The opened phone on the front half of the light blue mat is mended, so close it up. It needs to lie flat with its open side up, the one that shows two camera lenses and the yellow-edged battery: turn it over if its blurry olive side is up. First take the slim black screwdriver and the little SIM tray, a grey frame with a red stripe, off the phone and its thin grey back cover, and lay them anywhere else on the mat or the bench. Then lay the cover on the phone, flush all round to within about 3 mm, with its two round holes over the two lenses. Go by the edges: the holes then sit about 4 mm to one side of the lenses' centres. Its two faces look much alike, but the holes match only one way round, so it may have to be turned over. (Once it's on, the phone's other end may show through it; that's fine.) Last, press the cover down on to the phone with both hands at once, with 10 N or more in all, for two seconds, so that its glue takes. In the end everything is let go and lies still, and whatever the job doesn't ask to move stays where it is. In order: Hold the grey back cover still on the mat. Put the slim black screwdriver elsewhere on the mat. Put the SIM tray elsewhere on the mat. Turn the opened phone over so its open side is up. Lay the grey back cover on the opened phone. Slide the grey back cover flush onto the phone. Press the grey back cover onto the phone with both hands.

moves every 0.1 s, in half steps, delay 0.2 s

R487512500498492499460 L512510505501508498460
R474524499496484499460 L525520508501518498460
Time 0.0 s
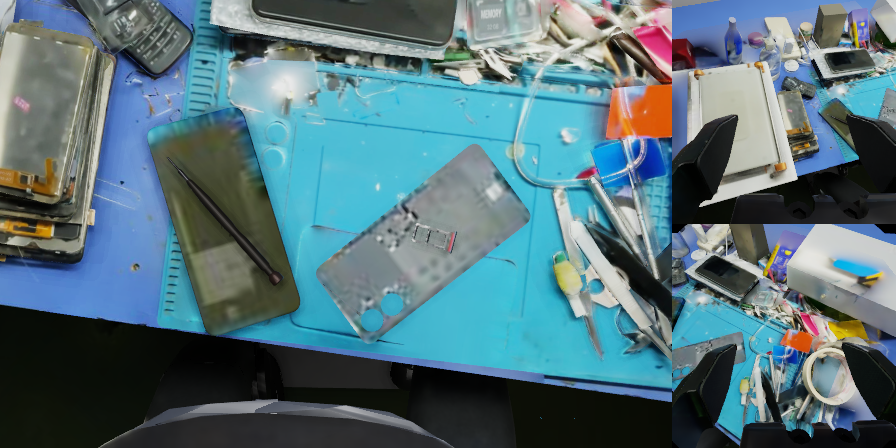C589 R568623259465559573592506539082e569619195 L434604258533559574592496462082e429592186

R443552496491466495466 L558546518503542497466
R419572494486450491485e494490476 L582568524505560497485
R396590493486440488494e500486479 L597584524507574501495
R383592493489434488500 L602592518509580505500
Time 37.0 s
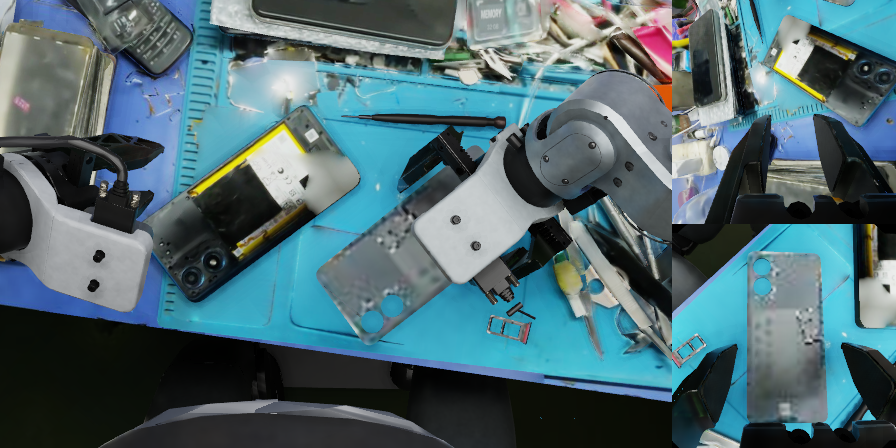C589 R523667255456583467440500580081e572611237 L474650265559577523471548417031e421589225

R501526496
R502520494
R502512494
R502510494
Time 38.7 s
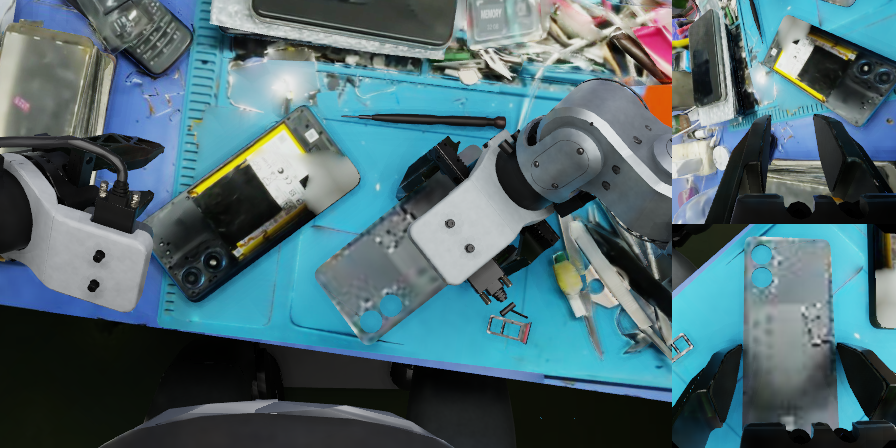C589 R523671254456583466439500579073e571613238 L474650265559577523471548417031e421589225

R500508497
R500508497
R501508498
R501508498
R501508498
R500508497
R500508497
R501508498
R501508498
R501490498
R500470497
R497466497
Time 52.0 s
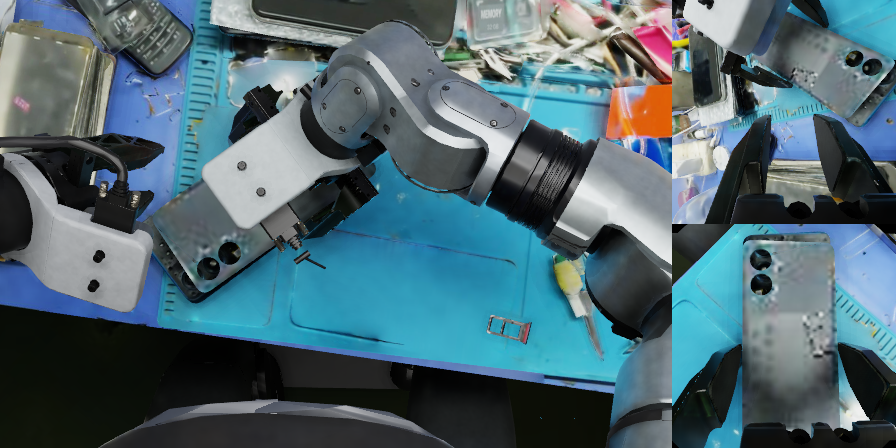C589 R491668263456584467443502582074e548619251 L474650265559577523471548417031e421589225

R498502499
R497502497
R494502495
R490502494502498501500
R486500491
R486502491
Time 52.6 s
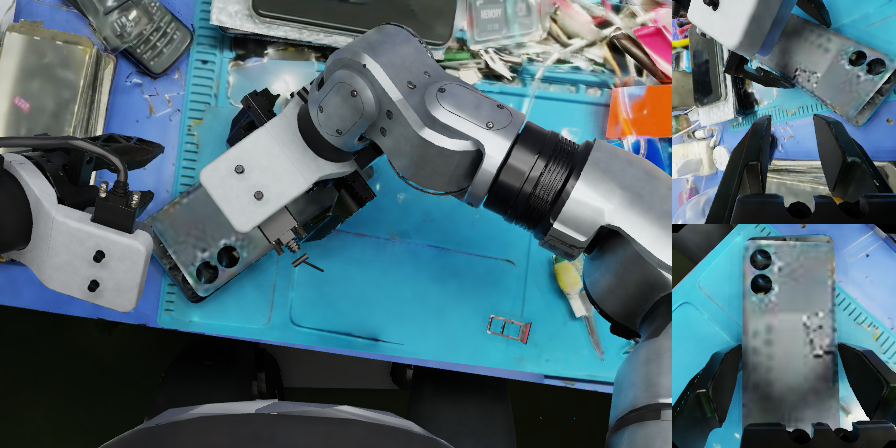C589 R490668262457584467442503581074e548619251 L474650265559577523471548417031e421589225

R491502492
R494502495501498498500
R497502497
hold
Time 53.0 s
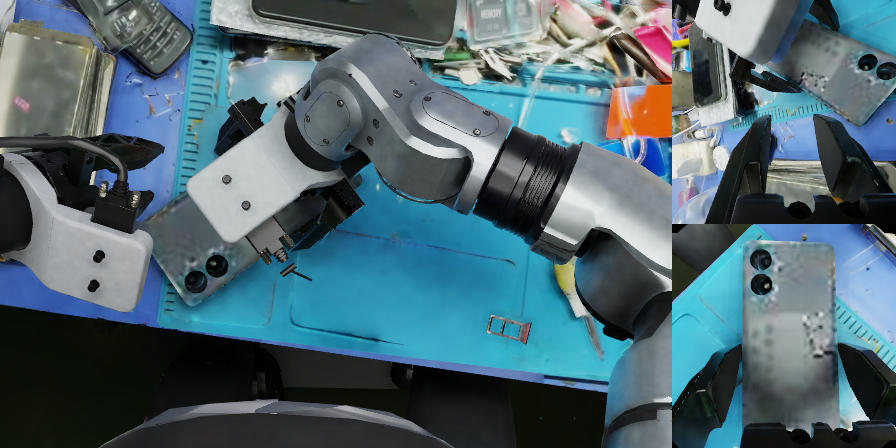C589 R488668260456583466441502581074e547620251 L474650265559577523471548417031e421589225

hold
hold
hold
hold
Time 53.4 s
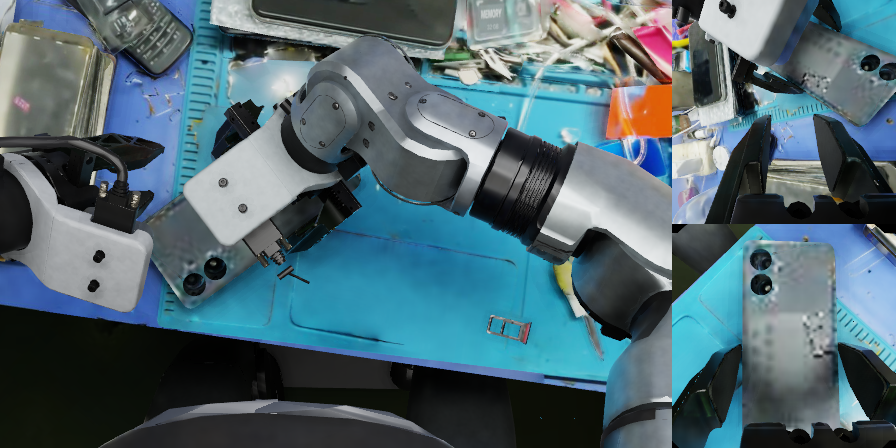C589 R488668260457584466441502581074e546620252 L474650265559577523471548417031e421589225

R500500500500500500514
R500500500500500500508
R498500499500500500506
hold
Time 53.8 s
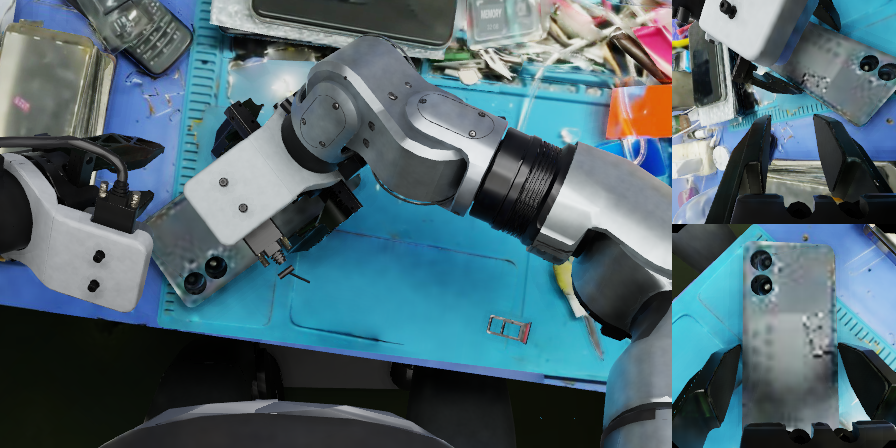C589 R488669260457584466441502581080e546620252 L474650265559577523471548417031e421589225

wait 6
R500486500
R500474500
R504474501499504502500 L504510493493498499500
R509482505499508502500 L507518488484496500500
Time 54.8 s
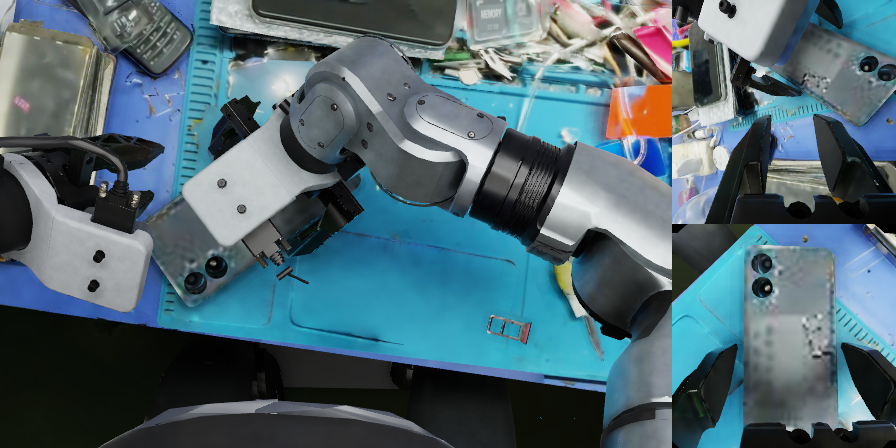C589 R487667260458584467440502580081e547619252 L474650265559577523471548417031e421590225

R528488513498524506500 L518538473465492502500
R543488518494538510500 L524552462448490503500
R545492527495548512500 L527560455436488504500
R532490530498548512500 L520562454432486506500
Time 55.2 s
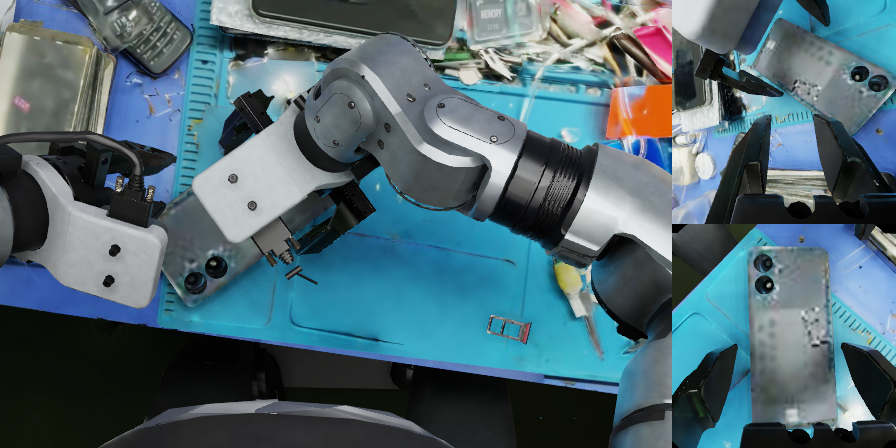C589 R491665261455584470447502585081e550619251 L476654263559579515472538412031e421594226

R512492526500534506494 L510550464445488506500
R500492518502522501494 L503536471461492506500
R494496510500510500488 L497518485481496505500
R498498506499504502488 L499508492490498502500
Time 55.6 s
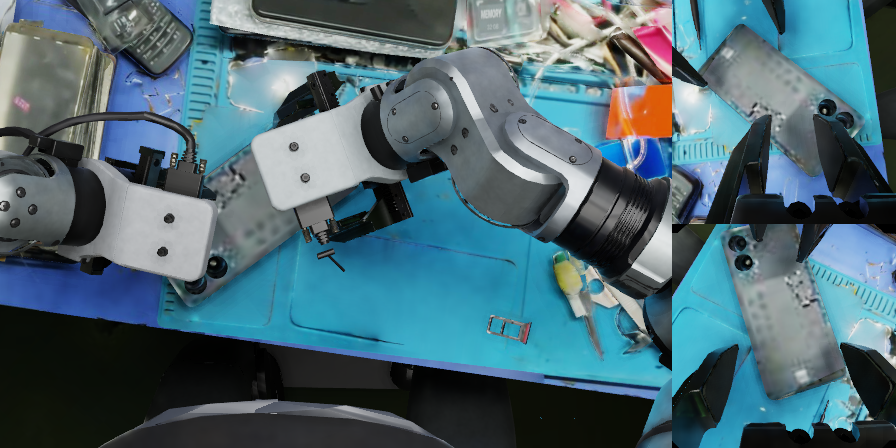C589 R496665266445582482469500595076e557620246 L481663256558581490478504403031e423606231

R500498503499502502488
R500498503499502502488
R500498500499502502488
R500498500499502502488
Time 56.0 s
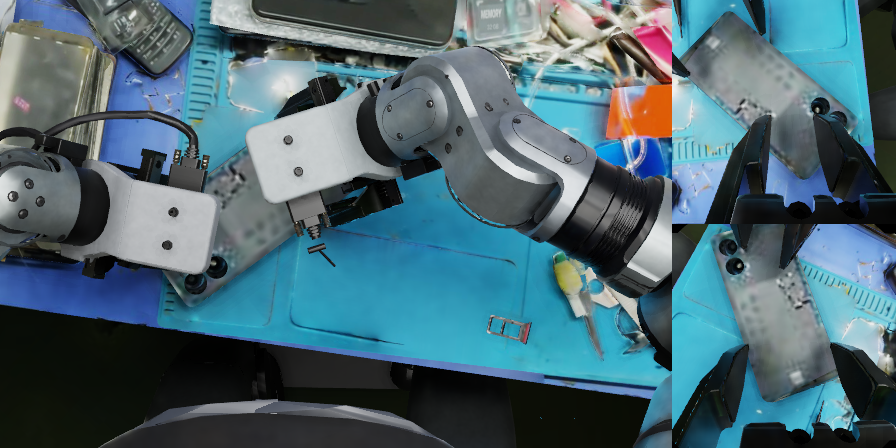C589 R496665266445582483471500596059e557620246 L481664255557581488479500402031e423607231

R500498500499500502488
R500500500500500500488
R503500500500500500488
R502500501500500500489
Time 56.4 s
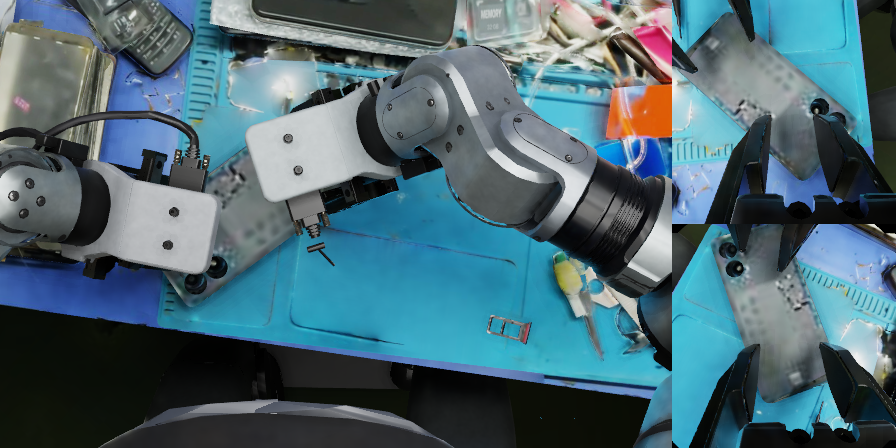C589 R496664266444581483471500596041e557620246 L481664255557581488479500402031e423607231

R500500500500500500493
hold
hold
hold
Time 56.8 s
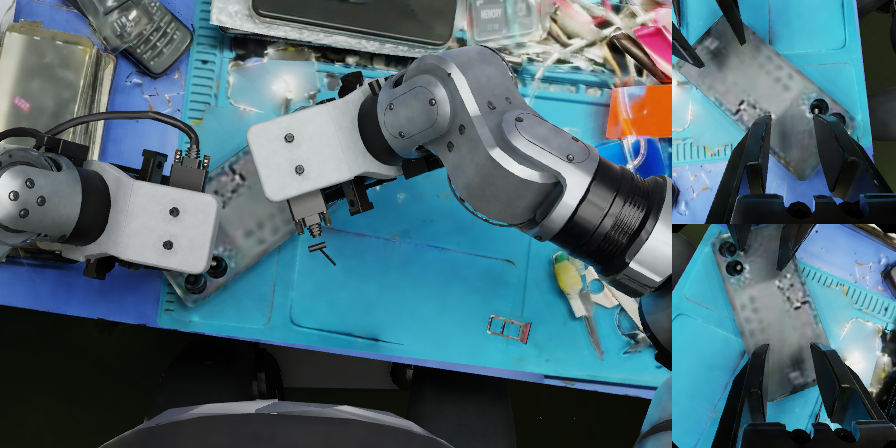C589 R496664266444581483471500596031e557620246 L481664255557581488479500402031e424608232

R500506500 L500504500
R501510498 L500508500
R501518498 L501516498
R500526497 L501522498
R503526497 L497524497
R504524498 L494520498
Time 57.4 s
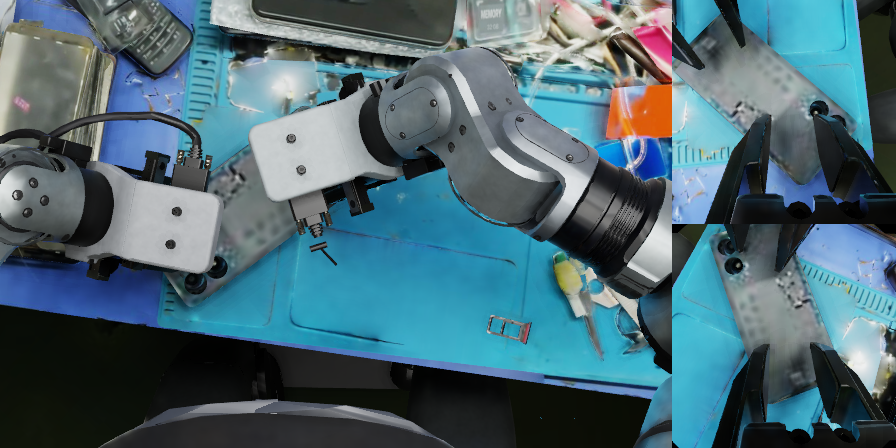C589 R496666266444581482471501596031e557621245 L482666255558580486479498402031e424609232

R507518498 L493516496
R508518499 L493512496
R510516498 L494510498
R511518496 L493510496
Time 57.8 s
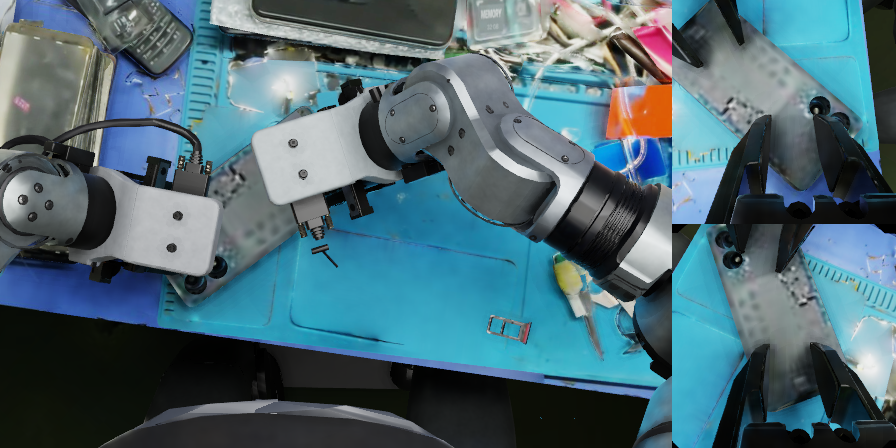C589 R495668266443580482470500596030e557622245 L481668254558580486479499402031e424610231

R513516497500502494500 L491510498
R513516497500502494500 L493510496
R513516497498504493500 L491510498
R513516497498504493500 L491510498
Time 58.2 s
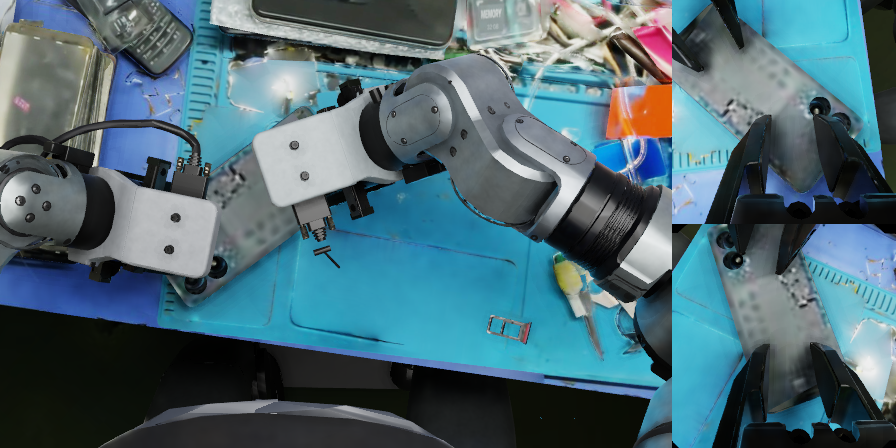C589 R495668266442579482470500595030e557622245 L481668254559580486478499402031e424610231

R513516497498504493500 L491510498
R511516496500502494500 L493508496
R511516496500502494500 L493508496
R511516496500502494500 L493510496
R513516497498504493500 L491510498
R513516497498504493500 L493508496
R513516497498504493500 L494508498
R511516496500502494500 L494508498
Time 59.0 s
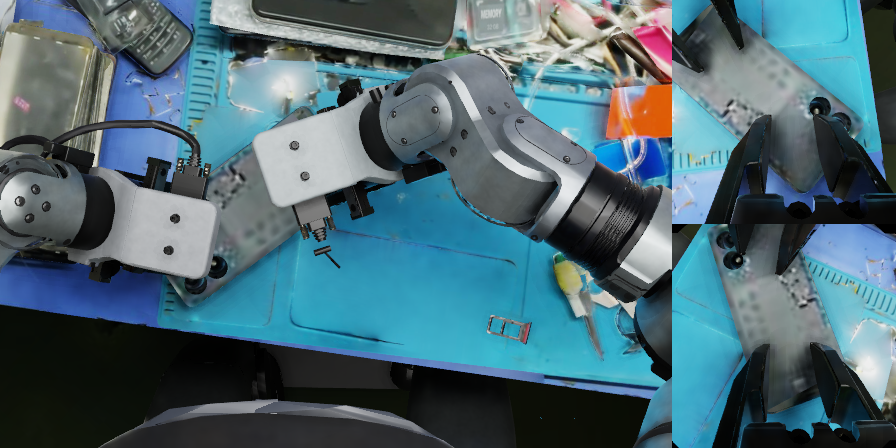C589 R495668266442579482470499595030e557622245 L481668254559580486478500403031e424610231

R511516496500502494500 L493508496
R511516496500502494500 L494508498
R513516497498504493500 L494508498
R513516497498504493500 L494508498
R513516497498504493500 L494508498
R511516496500502494500 L495508496
R511516496500502494500 L495508496
R511516496498502493500 L494508498
R513516497498504493500 L494508498
R513516497498504493500 L494508498
R511516496500502494500 L495508496
R511516496500502494500 L494508498
R511516496500502494500 L494508498
R513516497498504493500 L494508498
R513516497498504493500 L495508496
R513516497498504493500 L494508498
R511516496500502494500 L494508498
R511516496498502493500 L494508498
R511516496498502493500 L494508498
R513516497498504493500 L495508496
R511516496500504494500 L495508496
R511516496500502494500 L494508498
R511516496500502494500 L494508498
R511516496498502493500 L494508498
R513516497498502493500 L494508498
R510512498498504493500 L497504497
R506508500498502493500 L498500499
R503502500498502493500 L502498501
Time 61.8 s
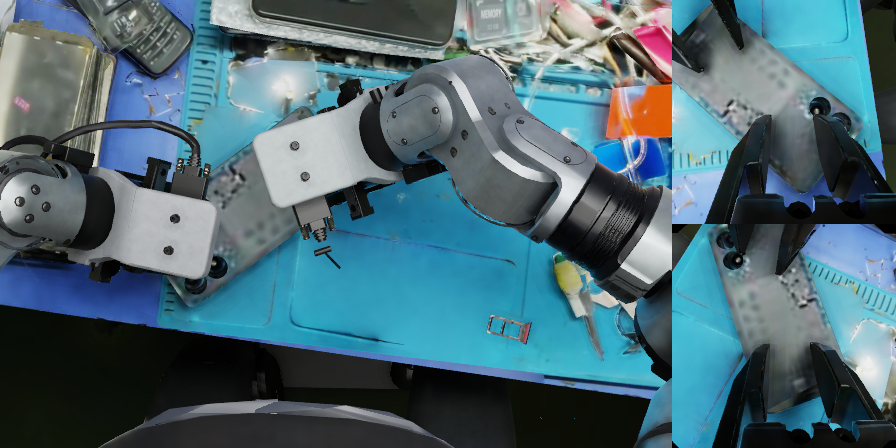C589 R495668266442579482470499595030e557622245 L481668254559580486478500403031e424610231

R502500501 L503494503
R502496501 L503492503
R501494498 L502488501
R506480500 L496476502
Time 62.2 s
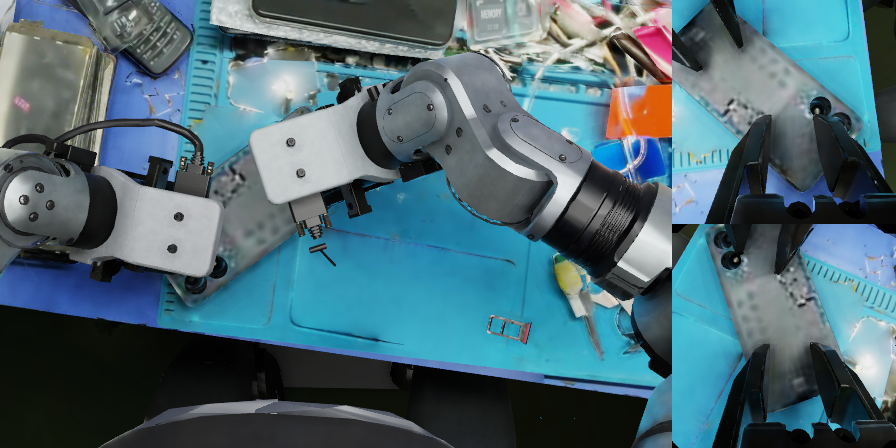C589 R496668266444581482471501596030e556621245 L481668255557581487478499402031e424609231

R512468505 L492462504
R522456511 L484450507
R526450509 L481446507
R523458506500500500540 L485452508501502496540
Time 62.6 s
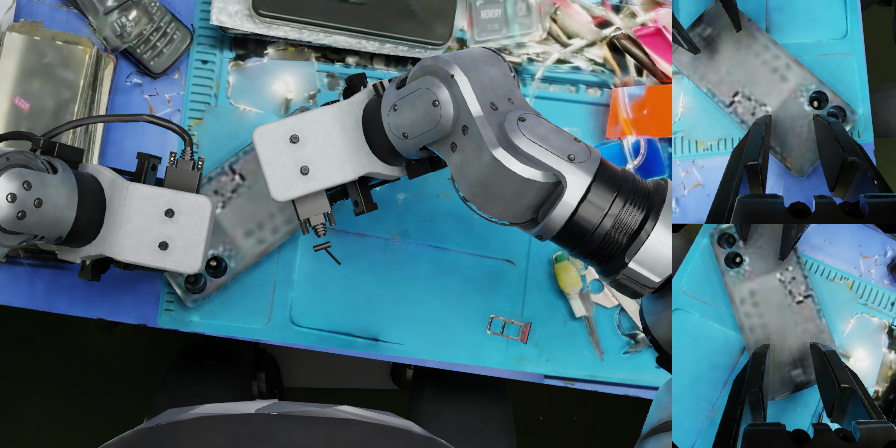C589 R497665266445582483471501596030e558620246 L479665255556582487480499402031e423607231

R516468506502500501540 L492462506502502494540
R507482504502500501538 L500478503502502494538
R505492504500500500519 L502486501503502497518
R502496501500500500507 L506492500500504497507
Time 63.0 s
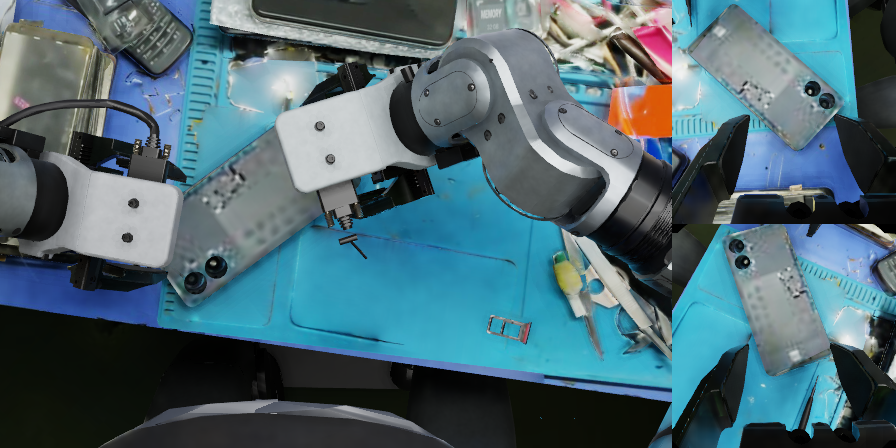C589 R501658268444581483471500596074e561617246 L475659256556582488480499402075e422601230

L504494501
L503494503
L502496504
L500496503
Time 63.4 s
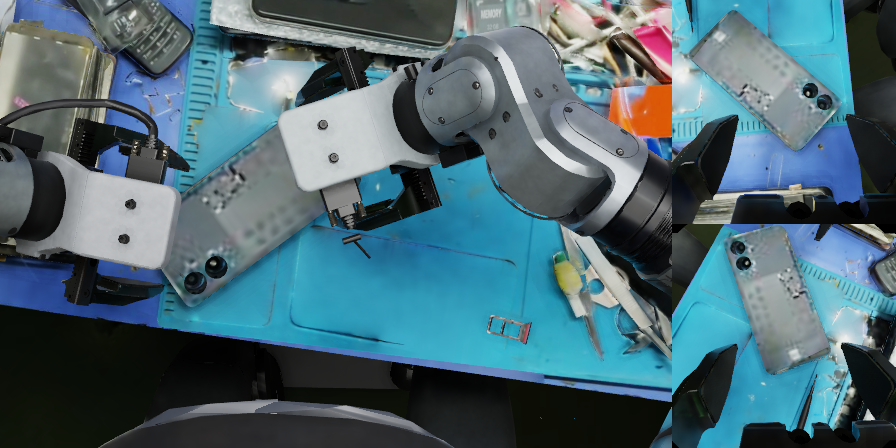C589 R501658268444581483471500596081e561617246 L476658256557581486479498402081e422601230

hold
hold
hold
hold
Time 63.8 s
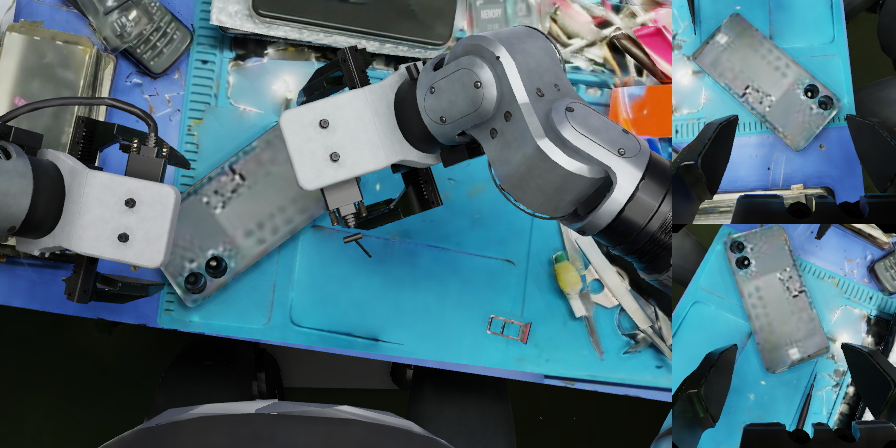C589 R501658268444581483471500596081e561617246 L476658256557581487479499402081e422601230

hold
hold
hold
hold
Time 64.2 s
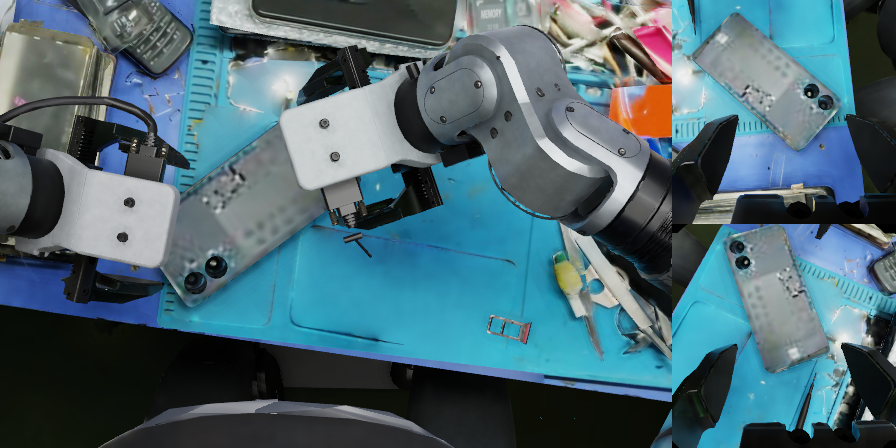C589 R501658268444581483471500596081e561617246 L476658256557581487479499402081e422601230

hold
hold
hold
hold
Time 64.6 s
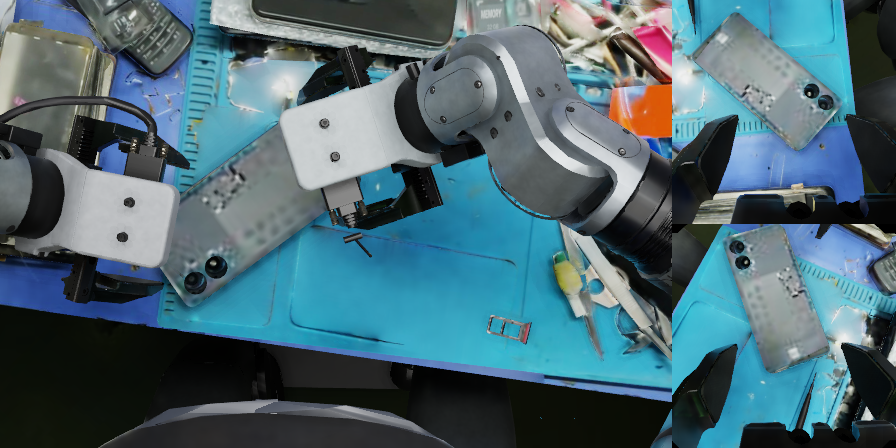C589 R501658268444581483471500596081e561617246 L476658256557581487479499402081e422601230

hold
hold
hold
hold
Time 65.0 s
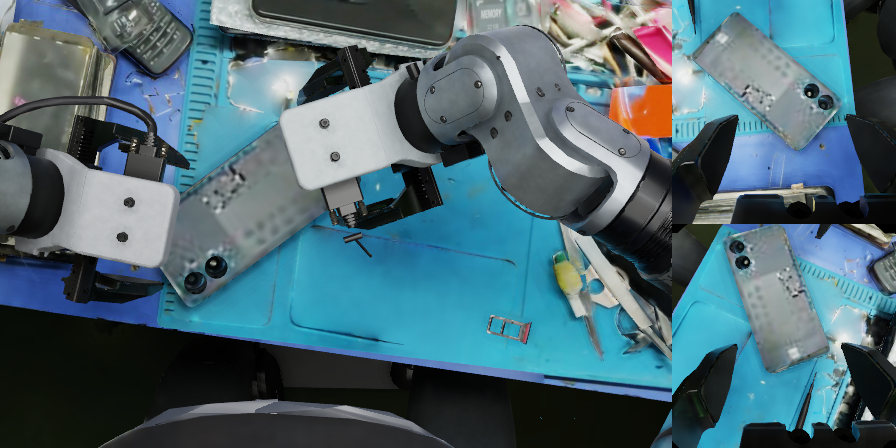C589 R501658268444581483471500596081e561617246 L476658256557581487479499402081e422601230

done
